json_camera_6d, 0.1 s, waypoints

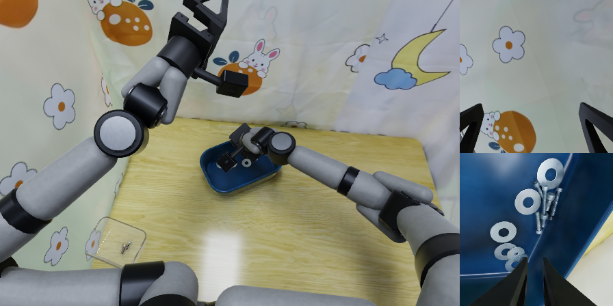R 42 -12 902, -14 21 97, -68 -73 6, 14. L -27 -228 479, 46 -79 40, -32 27 91, 89. Camera 830, 0 -54 -84
{"right": {"position": [0.042, -0.012, 0.902], "rotation": [-0.722, 0.647, -0.245, -0.677, -0.733, 0.060], "gripper": 0.014}, "left": {"position": [-0.027, -0.228, 0.479], "rotation": [0.826, 0.550, 0.127, -0.322, 0.274, 0.906], "gripper": 0.089}}

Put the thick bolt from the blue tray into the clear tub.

{"right": {"position": [0.042, -0.015, 0.908], "rotation": [-0.721, 0.646, -0.252, -0.677, -0.734, 0.055], "gripper": 0.014}, "left": {"position": [-0.027, -0.227, 0.479], "rotation": [0.827, 0.548, 0.127, -0.319, 0.271, 0.908], "gripper": 0.089}}
